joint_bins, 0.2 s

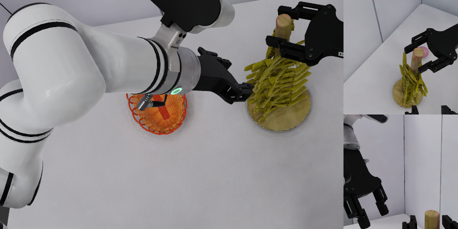R joints 35 112 -62 -52 -82 -79 88, 467 -46 322, 40 91 -9, 92 -40 0, 46. L joints -63 -97 89 98 121 105 -192, 392 25 320, 30 -39 -87, -79 -61 0, 45. Camera 144 -12 863, 33 22 -92, 2 -97 -22

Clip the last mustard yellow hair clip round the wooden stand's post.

123 124 129 119 129 123 136 190 128 128 128 128 128 128 128 184
